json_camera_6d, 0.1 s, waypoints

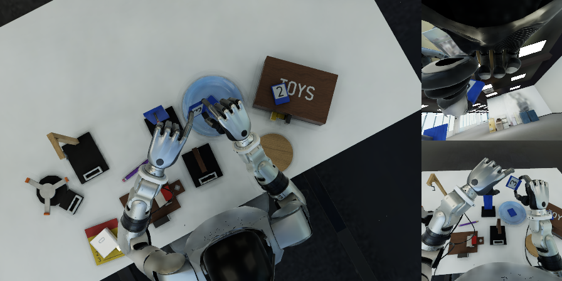R -11 -78 1104, -83 -48 27, -2 52 85, 40, tips -8 -64 138, -8 -118 135, 5 -76 88, 19 -80 86, 30 -85 75. L -66 -39 1070, 31 -71 64, 37 -53 -76, 66, tips -9 57 138, -10 139 133, 7 79 84, 22 81 85, 36 82 77. Camera 1339, 0 -7 -100
{"right": {"position": [-0.011, -0.078, 1.104], "rotation": [0.551, -0.706, 0.445, -0.023, 0.521, 0.853], "gripper": 0.040, "thumb": [-0.008, -0.064, 0.138], "index": [-0.008, -0.118, 0.135], "middle": [0.005, -0.076, 0.088], "ring": [0.019, -0.080, 0.086], "little": [0.030, -0.085, 0.075]}, "left": {"position": [-0.066, -0.039, 1.070], "rotation": [-0.877, -0.470, -0.100, 0.371, -0.529, -0.763], "gripper": 0.066, "thumb": [-0.009, 0.057, 0.138], "index": [-0.010, 0.139, 0.133], "middle": [0.007, 0.079, 0.084], "ring": [0.022, 0.081, 0.085], "little": [0.036, 0.082, 0.077]}}

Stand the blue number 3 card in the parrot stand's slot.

{"right": {"position": [-0.011, -0.079, 1.104], "rotation": [0.549, -0.708, 0.445, -0.020, 0.520, 0.854], "gripper": 0.000, "thumb": [-0.008, -0.064, 0.138], "index": [-0.008, -0.118, 0.135], "middle": [0.005, -0.076, 0.088], "ring": [0.019, -0.080, 0.086], "little": [0.030, -0.085, 0.075]}, "left": {"position": [-0.062, -0.041, 1.068], "rotation": [-0.879, -0.464, -0.109, 0.373, -0.527, -0.764], "gripper": 0.064, "thumb": [-0.009, 0.057, 0.138], "index": [-0.010, 0.139, 0.133], "middle": [0.007, 0.079, 0.084], "ring": [0.022, 0.081, 0.085], "little": [0.036, 0.082, 0.077]}}
